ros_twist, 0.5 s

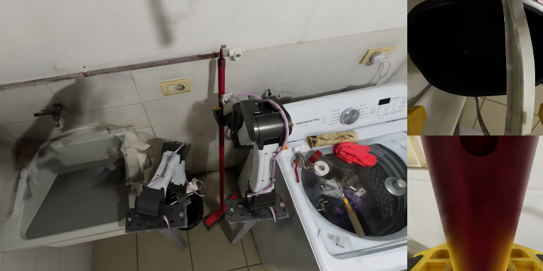R 414 -93 53, 88 35 -33, 35 -94 -7, 22. L 219 130 -467, 16 5 -99, -91 -37 -17, 94. Camera -181 6 864, 50 -2 -87, -9 -100 -2

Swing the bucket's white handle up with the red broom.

right_twist: {linear: {x: -0.004, y: -0.001, z: -0.022}, angular: {x: 0.00, y: 0.04, z: -0.01}}
right_gripper: {position: 0.000}
left_twist: {linear: {x: 0.060, y: 0.020, z: -0.019}, angular: {x: 0.03, y: -0.14, z: 0.01}}
left_gripper: {position: 0.076}
